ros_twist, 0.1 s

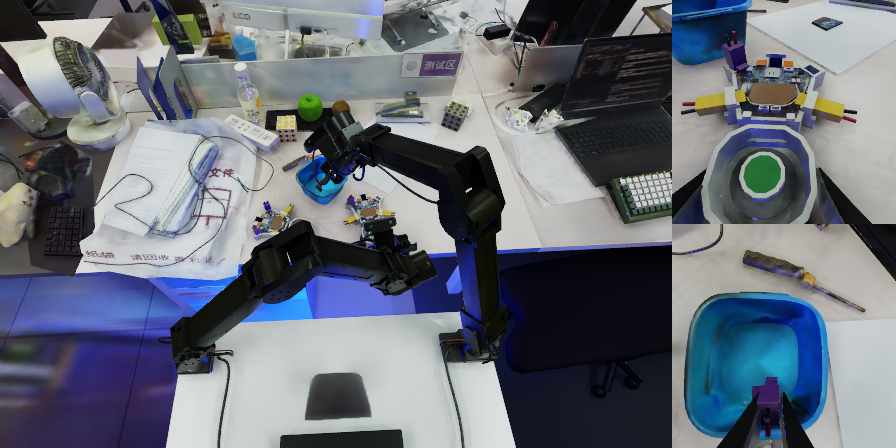R 435 -7 95, 43 32 -84, 72 -69 11, 12. L 279 -109 17, 89 14 -44, 16 -99 1, 62. Camera -171 -9 830, 52 0 -85, -4 -100 -2

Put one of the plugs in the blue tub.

right_twist: {linear: {x: 0.018, y: 0.066, z: -0.126}, angular: {x: 0.20, y: -0.13, z: -0.01}}
right_gripper: {position: 0.000}
left_twist: {linear: {x: 0.000, y: 0.000, z: 0.000}, angular: {x: 0.00, y: 0.00, z: 0.00}}
left_gripper: {position: 0.021}
